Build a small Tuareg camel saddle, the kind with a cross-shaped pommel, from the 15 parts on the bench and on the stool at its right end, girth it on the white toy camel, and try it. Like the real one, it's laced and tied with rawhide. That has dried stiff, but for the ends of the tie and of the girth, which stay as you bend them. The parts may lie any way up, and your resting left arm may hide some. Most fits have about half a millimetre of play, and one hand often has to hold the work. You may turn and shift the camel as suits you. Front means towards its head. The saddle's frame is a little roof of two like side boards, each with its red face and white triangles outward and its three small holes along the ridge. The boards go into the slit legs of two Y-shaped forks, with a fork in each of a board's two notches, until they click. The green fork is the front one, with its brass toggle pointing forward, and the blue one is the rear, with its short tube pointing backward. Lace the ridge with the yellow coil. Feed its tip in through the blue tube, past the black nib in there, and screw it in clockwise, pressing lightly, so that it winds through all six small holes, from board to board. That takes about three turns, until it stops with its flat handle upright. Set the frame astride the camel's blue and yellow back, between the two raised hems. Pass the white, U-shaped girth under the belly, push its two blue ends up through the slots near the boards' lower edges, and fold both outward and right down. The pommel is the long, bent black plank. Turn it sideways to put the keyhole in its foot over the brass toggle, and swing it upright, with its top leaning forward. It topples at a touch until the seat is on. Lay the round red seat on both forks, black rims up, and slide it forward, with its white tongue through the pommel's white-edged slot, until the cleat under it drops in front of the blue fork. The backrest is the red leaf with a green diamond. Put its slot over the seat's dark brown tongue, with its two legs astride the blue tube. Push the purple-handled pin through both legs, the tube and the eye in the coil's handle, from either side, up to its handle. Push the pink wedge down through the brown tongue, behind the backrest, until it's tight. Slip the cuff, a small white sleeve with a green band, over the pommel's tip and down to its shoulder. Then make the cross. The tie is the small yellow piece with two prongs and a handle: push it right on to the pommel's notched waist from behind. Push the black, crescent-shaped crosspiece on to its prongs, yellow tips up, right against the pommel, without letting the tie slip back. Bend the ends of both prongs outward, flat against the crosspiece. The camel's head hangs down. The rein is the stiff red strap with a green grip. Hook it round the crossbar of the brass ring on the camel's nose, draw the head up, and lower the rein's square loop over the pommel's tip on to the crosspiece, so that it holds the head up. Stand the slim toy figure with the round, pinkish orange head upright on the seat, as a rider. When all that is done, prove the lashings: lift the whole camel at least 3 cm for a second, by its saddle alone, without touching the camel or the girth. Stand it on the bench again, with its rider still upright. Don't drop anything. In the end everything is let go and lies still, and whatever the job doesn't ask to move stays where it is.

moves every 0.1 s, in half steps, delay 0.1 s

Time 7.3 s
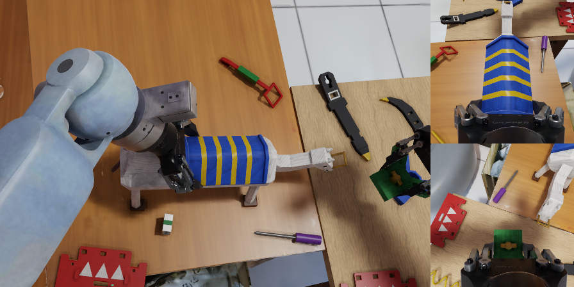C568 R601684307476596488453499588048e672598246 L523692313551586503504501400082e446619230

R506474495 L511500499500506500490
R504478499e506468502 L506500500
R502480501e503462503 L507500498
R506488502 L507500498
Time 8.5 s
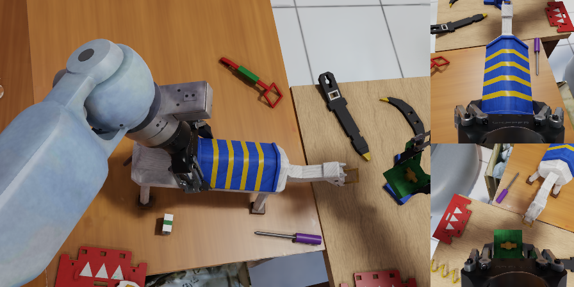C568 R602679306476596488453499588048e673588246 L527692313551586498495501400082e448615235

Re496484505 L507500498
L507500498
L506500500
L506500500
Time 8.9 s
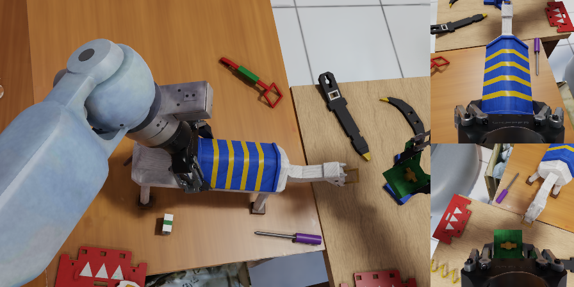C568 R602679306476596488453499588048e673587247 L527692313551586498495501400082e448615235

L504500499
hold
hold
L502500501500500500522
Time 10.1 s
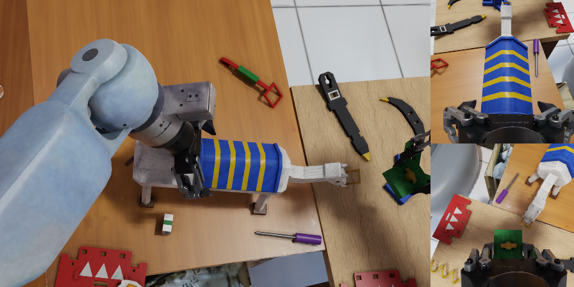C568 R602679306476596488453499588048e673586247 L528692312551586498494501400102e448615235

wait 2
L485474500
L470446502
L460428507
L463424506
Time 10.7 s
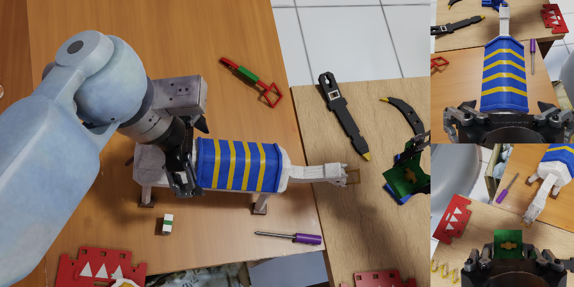C568 R602679306476596488453499588048e673586247 L523684312551586497494500400102e445611233

L463432470503506518500
L462438439504512535500
L465466415505516539500e462426480
L455496403505514539500e460432472
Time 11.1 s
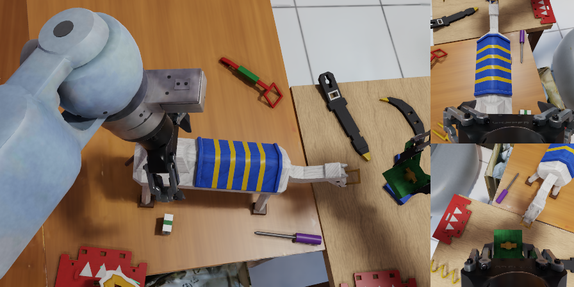C568 R602679306476596488453499588048e673586247 L514673302534594497489501401102e439603229

L440534407502508534489
L443552417503506526489
L439572430503502520492
L442582435502500515500
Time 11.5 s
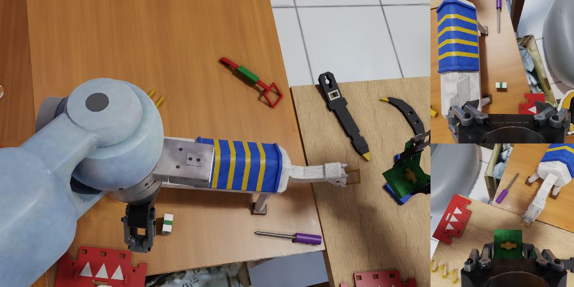C568 R602679306476596488453499588048e673586247 L501683287514599499486501401092e432596222

L442588443500498513500e478502460
L443590446499498512500e484504464
L445580454499498510500
L451574461500498508500
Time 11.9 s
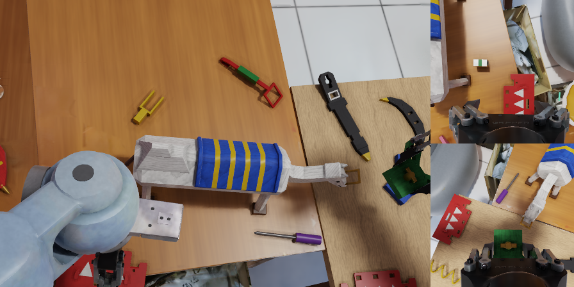C568 R602679306476596488453499588048e673586247 L490699277506600500487500401092e428598214

L461558470500498508500
L470548474498498506500
L484526489
L493510496
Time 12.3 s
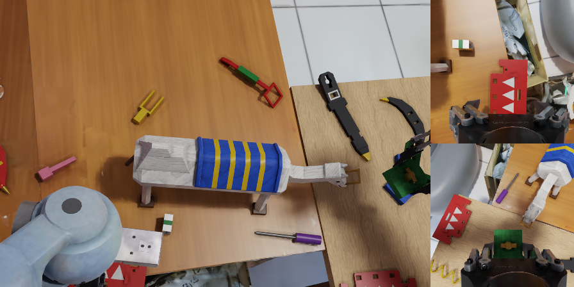C568 R602679306476596488453499588048e673586247 L483709272502600499489499401092e427600211

hold
hold
L500524500501500502500
L500550500
L502554494
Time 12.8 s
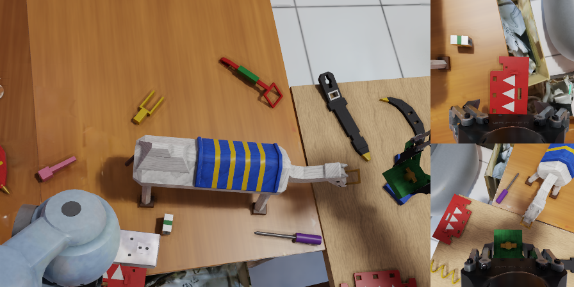C568 R602679306476596488453499588048e673586247 L483711273501600500489500401092e427601211

L499544496
L500524500502500501460
L501510496500502500460
L501502498500502500460
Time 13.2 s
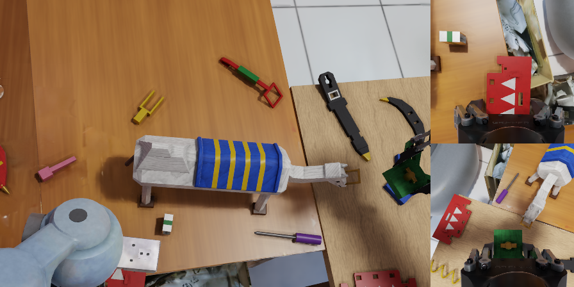C568 R602679306476596488453499588048e673586247 L483718273501600501489501401073e429604212

L501502496500500500460
L501502496500500500460
L501502496500500500460
L501488496
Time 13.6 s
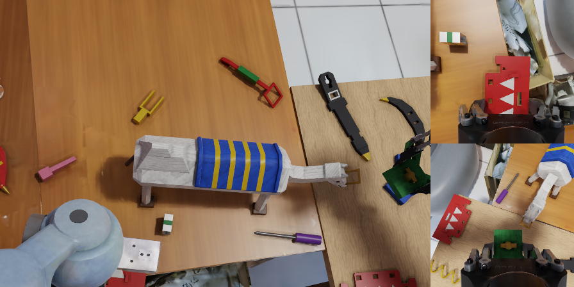C568 R602679306476596488453499588048e673586247 L483718273501600501489501401073e428603212

L501474496
L501446502
L502424509
L502446513e493492488
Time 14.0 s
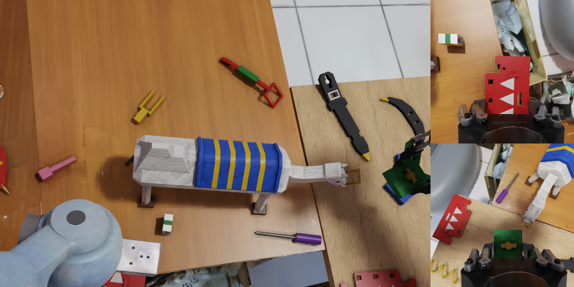C568 R602679306476596488453499588048e673586247 L483710271501600499489499401073e427601211

L502476513e498506493
L504498501
hold
L501496504
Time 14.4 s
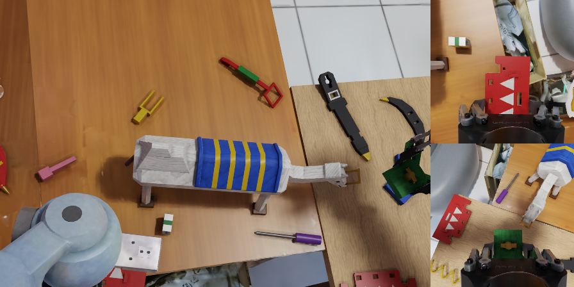C568 R602679306476596488453499588048e673586247 L483708272501600500489500401073e427601209

L501496504
hold
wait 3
R465476485500496508490 L530472513513522500490
R429452471502492515490 L559444526526544497490
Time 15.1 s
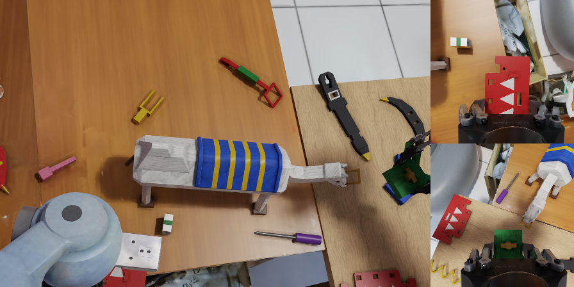C568 R601679305475596488453499588048e673586247 L484707273501600502486502401073e426600209

R412438466503490518490 L575432528531554494490
R415438462503490518490 L565436526531554494490
R417440463503490518490 L557440525531554494490
R415438462503490518490 L553442524533552495490e487492465
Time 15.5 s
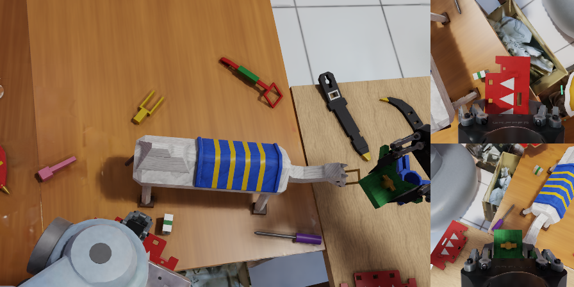C568 R582666297463592487447491584048e673585247 L498693280510596525448526419073e424597205

R415438464503490518490 L549446525533550495490e489496461
R413440462503488518490 L550450521531552494490
R415440462503490518490 L543452523531552494490
R415440462503490518490 L539454524533550495490
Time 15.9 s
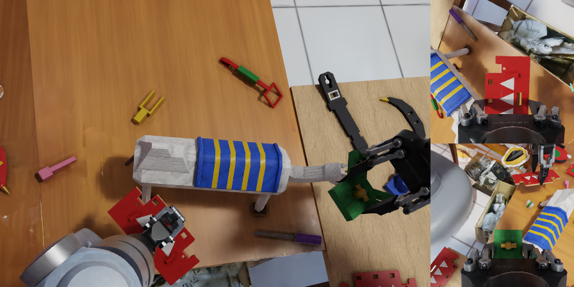C568 R565654290453587485443483580048e672584248 L507682286526588540424544453073e422594198

R428448468502492515490 L534456527533548495490
R441458474502492513490 L535460523533550495490
R454466480503494511490 L532464524533550495490
R458470481502494509490 L529470523533548495490
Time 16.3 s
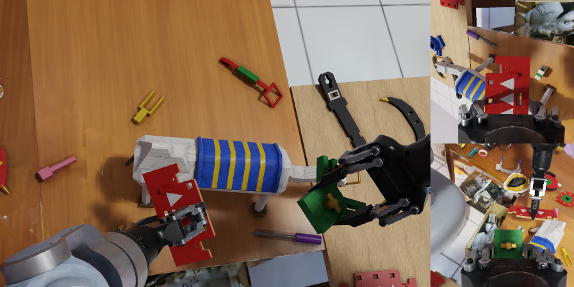C568 R552645284445582484441476577048e669584250 L515672291546575548416554497073e421592193

R476482489 L526474524530546496490
R492492498 L527476522530548496490
L530476526533548495490e506522516
Re502486499 L529476527533548495490e509528526
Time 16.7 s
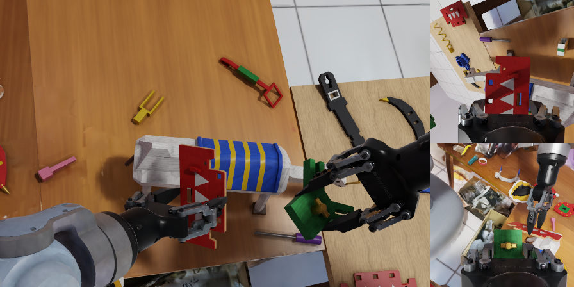C568 R549643283444581483440475576048e668584251 L522667295563563545422552535073e421593194

Re502484499 L534480527531548494490
R504502501 L535478529532548497490
L537480532534548498490
L538480532535548496490
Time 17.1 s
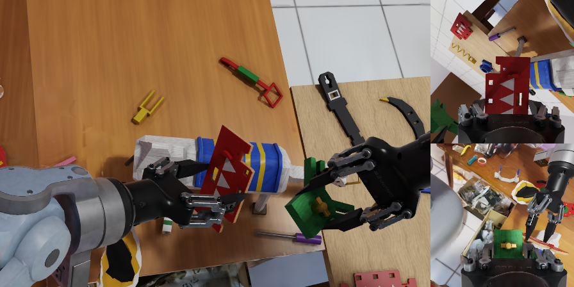C568 R550643283444581483440475576048e668582251 L531661300581550531447538576073e425598204

L541484531533546495490
L543486531532548497490
L547488531532548497490
L551488532533548495490e561530589
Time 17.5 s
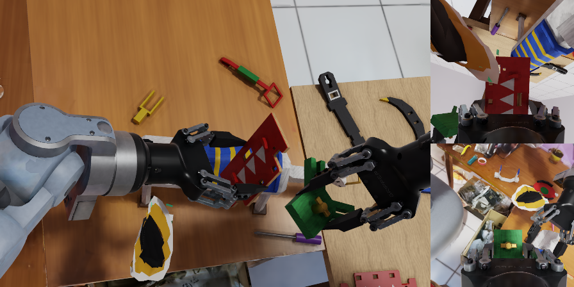C568 R550643283444581483440475576048e669582251 L541657305590542510480518596073e433603219

L550494527530544496490e565528584
L550492529528538496490
Re501488498 L527496522517520499490
Re501488498 L506496514504504499490
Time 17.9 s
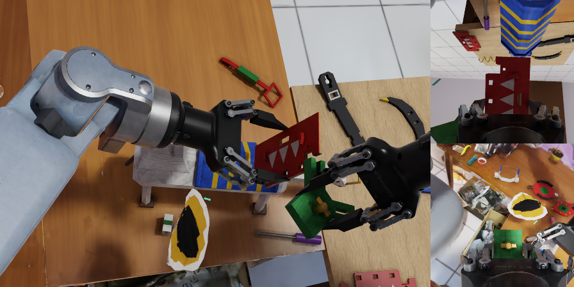C568 R549643283444581483440475576048e669582251 L551656308592539493507500600073e443607233

L494500505
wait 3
R499502504
R498504508500502500490
R497506512
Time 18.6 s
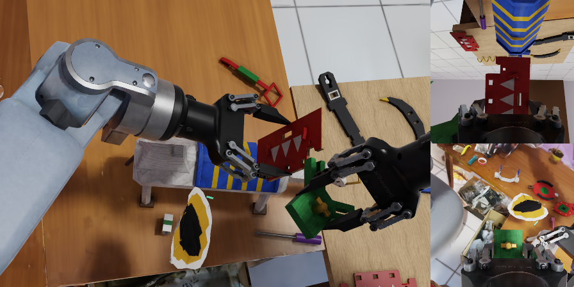C568 R550643284444581484440474576048e668581251 L550656309592539494507500600073e444607234

R497506512499504502490
R498506508
hold
hold
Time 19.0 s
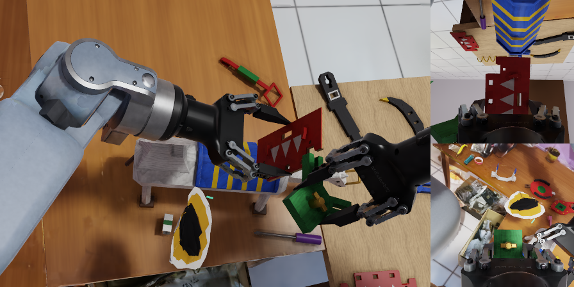C568 R549644285443581484442474577048e668581251 L550656309592539494507500600073e444607234

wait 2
R502500507
R502500513
R501500517
R501502519499498498490
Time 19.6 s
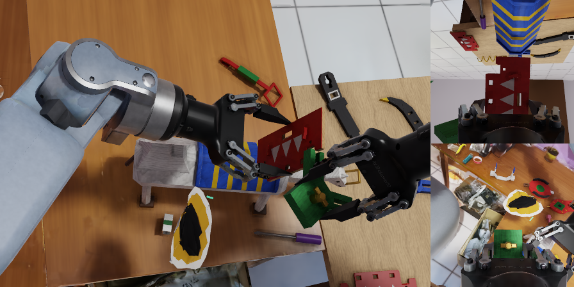C568 R549644287443581484442474577048e668581252 L550656309592539494507500600073e444607234

R501502519
R502500521
R501500519
R502502521
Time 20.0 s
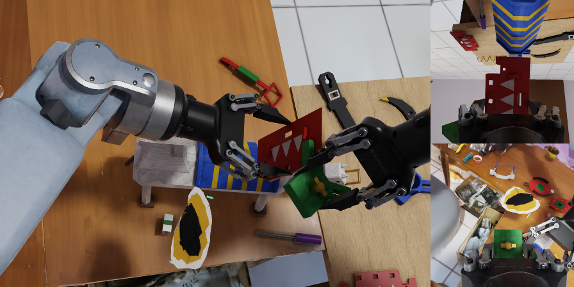C568 R550644291444581483441475577048e666581253 L550656309592539494507500600073e444607234

R503502520
R501502519
R499502518502500501490
R499500518
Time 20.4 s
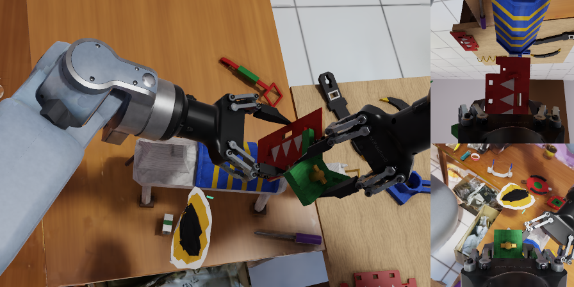C568 R550645294444581484441475577048e664581255 L550656309592539494507500600073e444607234

R499500518502500499490
R500498523e492486506
R500498515
R499496516504500501490
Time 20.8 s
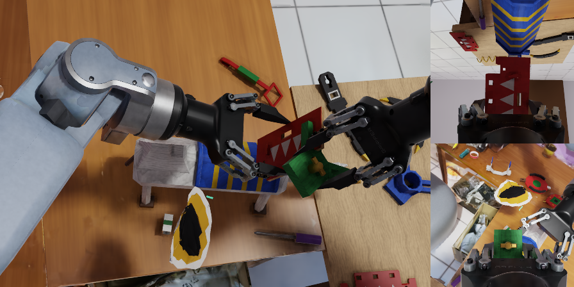C568 R550645296444581483441475576048e663580256 L550656310592539494506500600073e444607234

R501496519
R500498521
R501498523 L502500494
R503498526 L502500492
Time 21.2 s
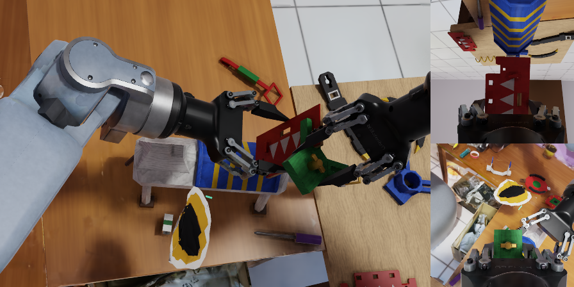C568 R550645297444581483440474575048e662580256 L550656311592539495505500600073e444607234

R502498528 L505500491
R503498526504504499490 L505500489
R503498524504506499490e500486500 L506500487
R504498522504506499490e501486498 L506500485
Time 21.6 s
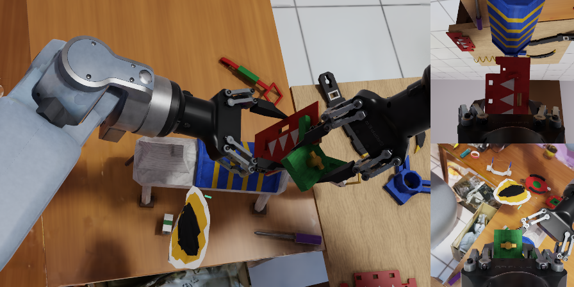C568 R549645298444581483440474576048e661580257 L549656311592540496504499600073e444607234

R504498520504504499490 L506500485
R504498520 L506500485
R504498520 L506500485
R504498520 L506500485
R504498520 L506500485
R504498520 L506500485
R504498514 L506500485
R506500508502504501490 L506500485
R506500502 L506500485
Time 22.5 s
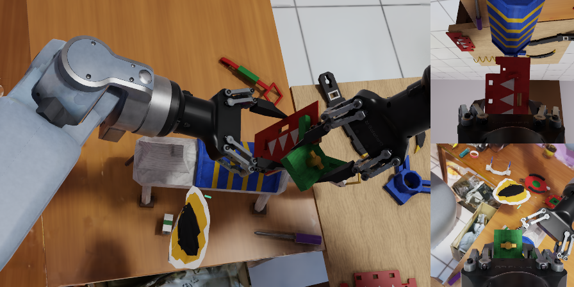C568 R549645298444581483440474576048e662578256 L549656311592540496505499600073e444607234

R505500504 L506500487
R506500502 L505502489
R504502499499502498490 L505502491
R503502497 L505502491
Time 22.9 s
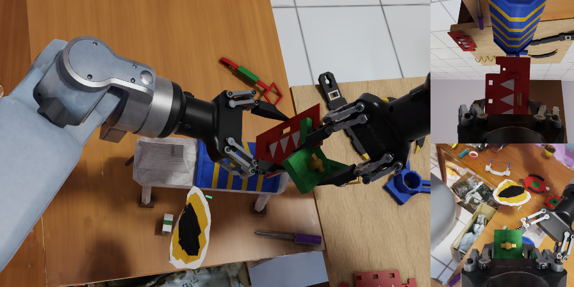C568 R550645297444581483441474576048e663578256 L550656310592539494506500600073e444607234

R504502495 L502500494
R503502497
R502502501500502500514
R501502502500502500514
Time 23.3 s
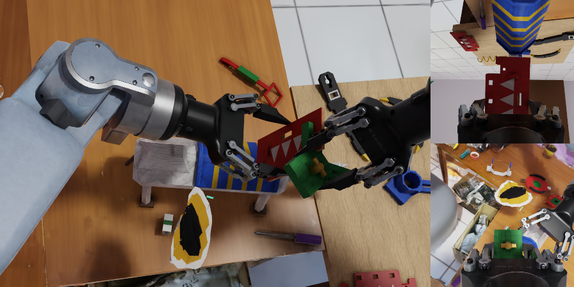C568 R550645296444581483441475577048e663578255 L550656309592539494507500600073e444607234

R501502502500500500512
Re498490499 L498502506
Re498490499 L498502506
L499500504
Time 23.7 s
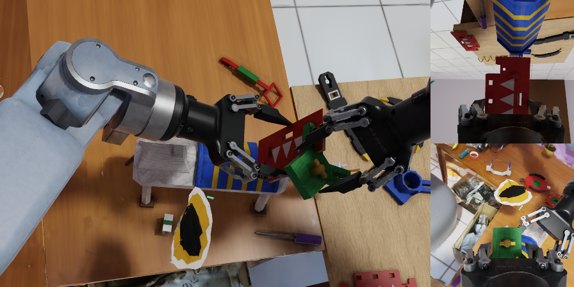C568 R550645296444581483441475577060e663578255 L550656309592539493507500600073e444607234

hold
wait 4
R514476515
R529454529504500501500
R548456541507502504506
